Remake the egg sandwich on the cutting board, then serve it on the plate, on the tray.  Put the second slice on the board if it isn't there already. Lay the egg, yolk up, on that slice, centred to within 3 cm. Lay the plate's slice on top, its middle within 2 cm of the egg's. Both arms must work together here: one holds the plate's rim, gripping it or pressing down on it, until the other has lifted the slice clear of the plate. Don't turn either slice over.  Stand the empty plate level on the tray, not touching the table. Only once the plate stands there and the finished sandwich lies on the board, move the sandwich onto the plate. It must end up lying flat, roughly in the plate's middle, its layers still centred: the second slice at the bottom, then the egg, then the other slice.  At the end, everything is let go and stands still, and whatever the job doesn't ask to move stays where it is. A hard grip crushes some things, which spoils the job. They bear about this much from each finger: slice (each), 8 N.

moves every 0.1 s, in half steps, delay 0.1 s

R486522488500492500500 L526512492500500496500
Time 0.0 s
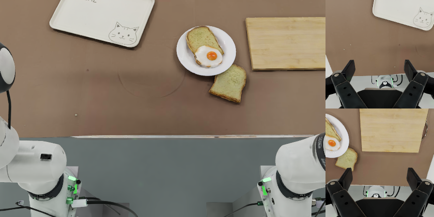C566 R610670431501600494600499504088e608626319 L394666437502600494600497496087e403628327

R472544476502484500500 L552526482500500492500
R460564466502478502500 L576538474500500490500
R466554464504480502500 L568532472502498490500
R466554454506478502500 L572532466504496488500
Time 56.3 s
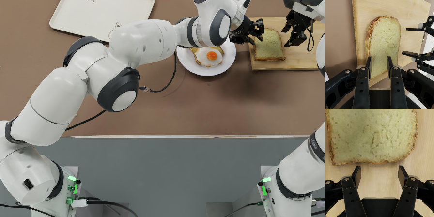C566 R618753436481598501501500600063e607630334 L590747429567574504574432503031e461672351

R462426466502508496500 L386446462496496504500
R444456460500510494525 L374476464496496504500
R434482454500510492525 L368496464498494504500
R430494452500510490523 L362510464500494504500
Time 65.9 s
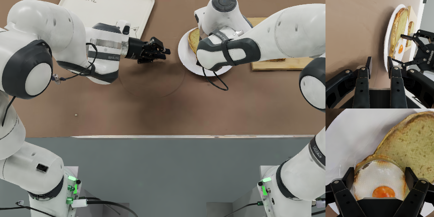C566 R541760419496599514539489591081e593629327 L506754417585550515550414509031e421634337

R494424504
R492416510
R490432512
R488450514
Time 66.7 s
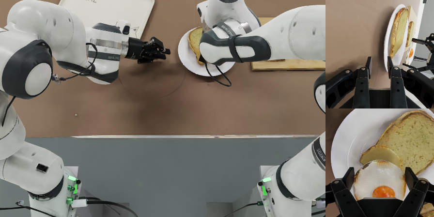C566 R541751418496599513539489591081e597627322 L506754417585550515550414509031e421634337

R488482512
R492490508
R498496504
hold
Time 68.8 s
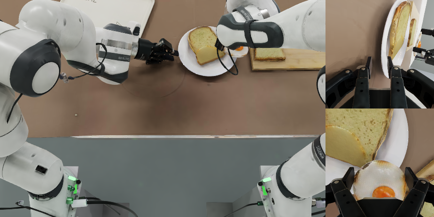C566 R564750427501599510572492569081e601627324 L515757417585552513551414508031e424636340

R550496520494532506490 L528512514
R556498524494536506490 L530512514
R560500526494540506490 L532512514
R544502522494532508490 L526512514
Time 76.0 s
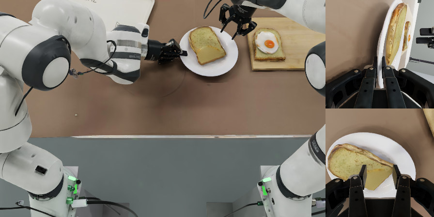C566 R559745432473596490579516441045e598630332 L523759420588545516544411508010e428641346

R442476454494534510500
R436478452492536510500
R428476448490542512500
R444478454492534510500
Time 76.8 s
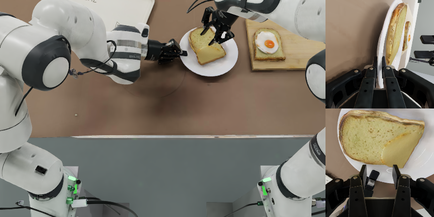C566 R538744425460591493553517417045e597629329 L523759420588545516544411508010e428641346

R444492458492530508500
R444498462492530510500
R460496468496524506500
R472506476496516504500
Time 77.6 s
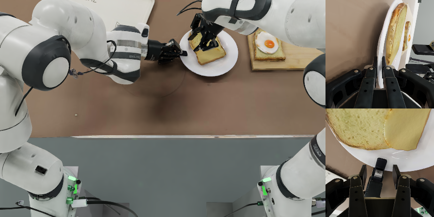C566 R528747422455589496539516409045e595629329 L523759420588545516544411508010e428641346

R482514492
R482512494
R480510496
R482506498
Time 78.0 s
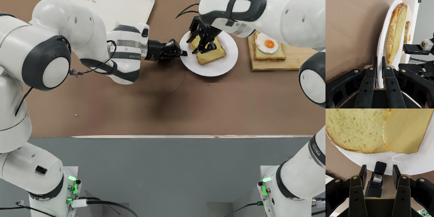C566 R527751422455589496538515409045e593630330 L523759420588545516544411508010e428641346

R484500498
R486494498
R486490498
R486490498
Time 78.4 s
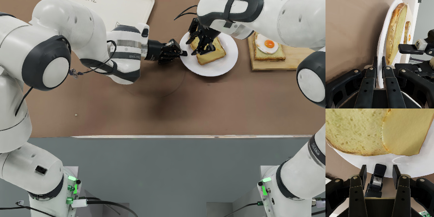C566 R527752421455589496538515409045e593630331 L523759420588545516544411508010e428641346

R490490498
R494494498
R500494498
R502496498
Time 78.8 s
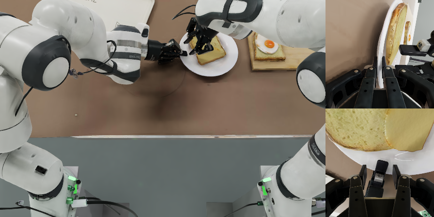C566 R525751421455589496538516409045e592630331 L523759420588545516544411508010e428641346

R504496498
R504496498
R504496498
R502496498
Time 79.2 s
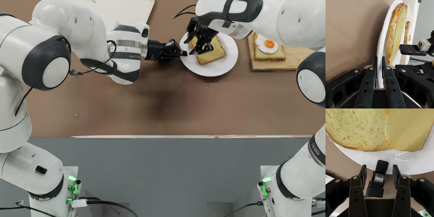C566 R525751422455589497537515408045e592630331 L523759420588545516544411508010e428641346

R502496496
R500496496
R500496496
R502496496
R502498498
R502500496
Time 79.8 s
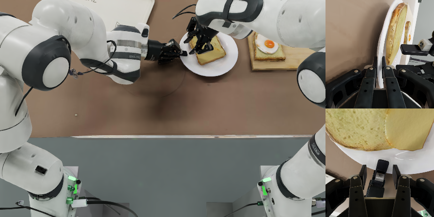C566 R525750422454589497537516408045e593630331 L523759420588545516544411508010e428641346

R502502496
R504502496
R504502496
R504502496
R502502496
R502502496
R502502496
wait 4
R500508500
R502518500
R502526500
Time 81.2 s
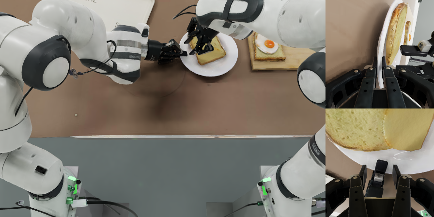C566 R525751421455589496537515408045e593630330 L523759420588545516544411508010e428641346

R500534502
R498538508
R496542512
R494538516
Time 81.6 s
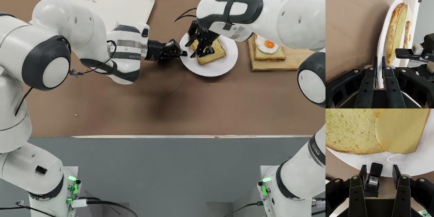C566 R526753419455589495537514408045e593630331 L523759420588545516544411508010e428641346

R494534518
R498530520
R504528524506500504500
R508528524506500504500
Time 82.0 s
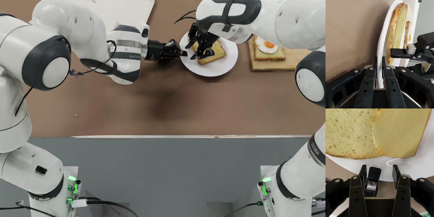C566 R527756419455589495537514408045e592631332 L523759420588545516545411508010e428641346

R512530524504498502500
R516530522500496498500
R514530522496494496500
R520532522490490494500
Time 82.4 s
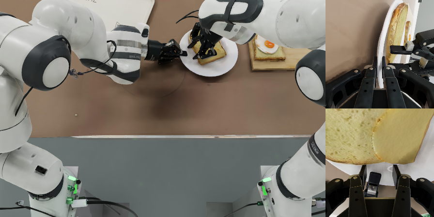C566 R529757420454589495536514408045e592631332 L523759419588545516545411508010e428641346

R526532524486488490500
R534532532486486486500
R540534536488486482500
R542534536494486478500
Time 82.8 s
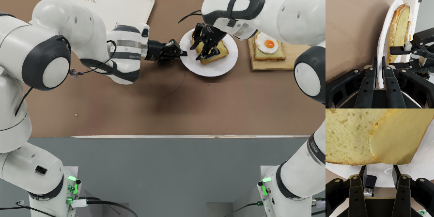C566 R533757419457590487542507409045e592632334 L523759419588545516545411508010e428641346

R540532534498486478500
R540530534502486478500
R542528534504488480500
R542528534506488480500
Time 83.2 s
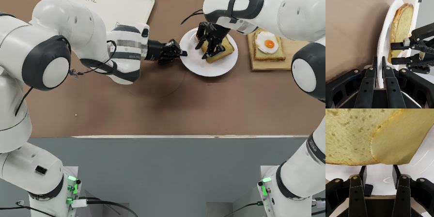C566 R538758421465592485548503412045e592632336 L523759419588545516545411508010e428641346

R542526534506488480500
R540524532506488482500
R540522532506488484500
R538518532506488486500
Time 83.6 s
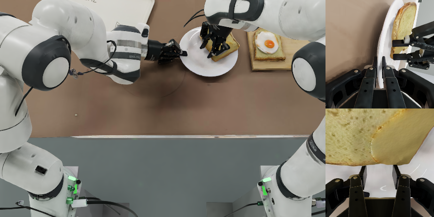C566 R543759422471595485552503415045e593632336 L523759419588545516545411508010e428641346

R538516532506488488500
R536514532504488490500
R536512530504486490500
R530512528504488492500
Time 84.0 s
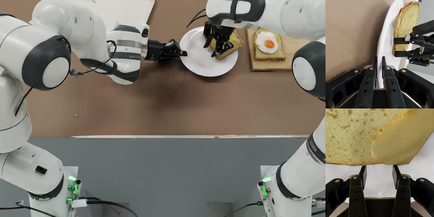C566 R547759423474596486555502416045e593632336 L523759419588545516545411508010e428641346

R522512526504490492500
R510508518502490494500
R500504512502490494500
R496480510502492494500
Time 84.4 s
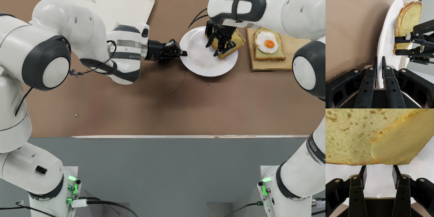C566 R548759424476596486556502417045e593632336 L523759419588545516545411508010e428641346

R494454508502492494500
R496432512498500494500
R502416518494510494500
R510434524486522494500 L488500498
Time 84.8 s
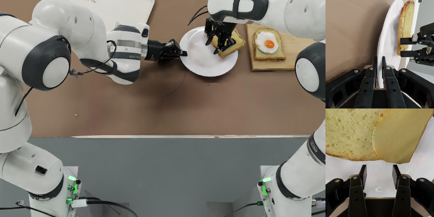C566 R547752423476596484556500417045e594631334 L523759419588545516545411508010e428641346

R520458532480530492500 L476500494
R526486538474534490500 L464500492
R526502544472536490500 L454498488
R520514550472538492500 L448496488
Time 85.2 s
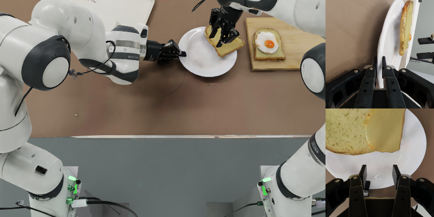C566 R550743424475594477541489409045e596631334 L521760419588545515545411508010e427640345

R514518554470540492500 L448494490
R508520556470540494500 L446492490
R504518556470542496500 L448492492
R504516556470542496500 L460494494
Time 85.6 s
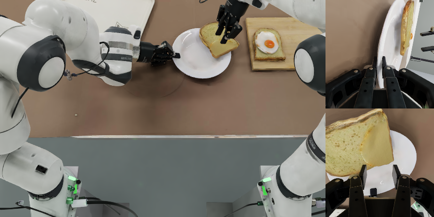C566 R554743427472591469521474406045e595634340 L515759417588546515545411509010e425639344

R504516554470542496500 L472494498
R506514554470542496500 L482494500
R506514554470542496500 L486494502
R506514554470540496500 L488494502
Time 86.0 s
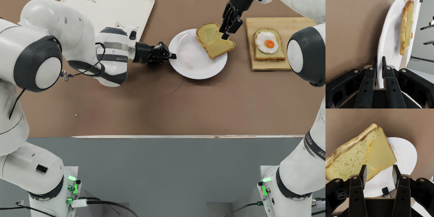C566 R557743431466586462499459409045e594638347 L513759417588546515545411509010e424638343

R506514554470540496500 L488494502
R506516554470540496500 L488494502
R506518554470542496500 L488494502
R508518552470542496500 L488494502
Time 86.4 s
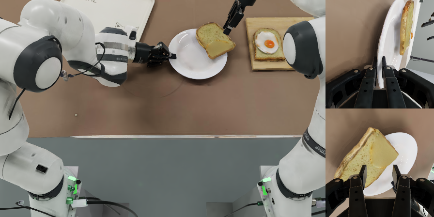C566 R559742435459580457480446418045e595642353 L513759417588546515545411509010e424638343

R508518552470540496500 L488494502
R508516552470540496500 L488494502
R508516552470540496500 L488494502
R508518550470540496500 L488494502
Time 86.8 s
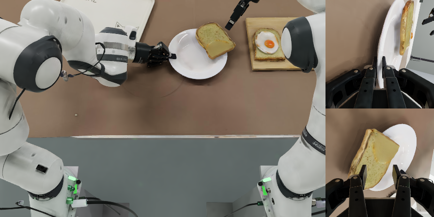C566 R562741438450574455463435434045e597646358 L513759417588546515545411509010e424638343

R508518550470540496500 L488494502
R508532548470540496500 L488494502
R508544546472538494500 L488494502
R504546540480526496500 L488494502
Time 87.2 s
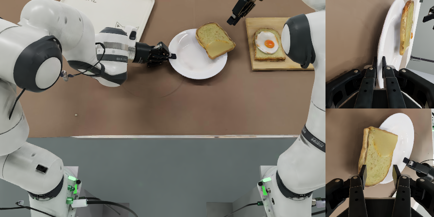C566 R565741442442569456449427453045e598650362 L513759417588546515545411509010e424638343

R498550532488514498500 L488494502
R492548526494506498500 L488494502
R490546524 L488494502
R490544524 L488494502
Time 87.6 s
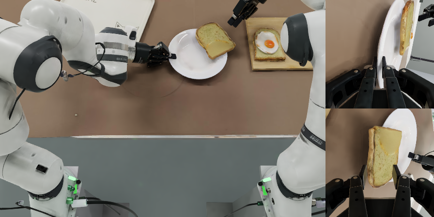C566 R566746443440567456447425460045e599652364 L513759417588546515545411509010e424638343

R490544526 L488494502
R490544526 L488494502
R490546528 L488494502
R490546528 L488494502
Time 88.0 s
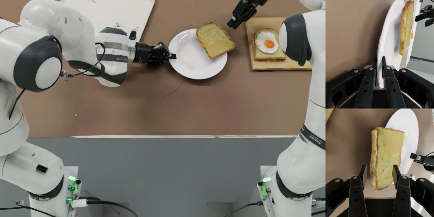C566 R566748443440566456446425461045e599653365 L513759417588546515545411509010e424638343

R490540528 L488494502
R490536526 L488494502
R488530526 L488494502
R488528526 L488494502
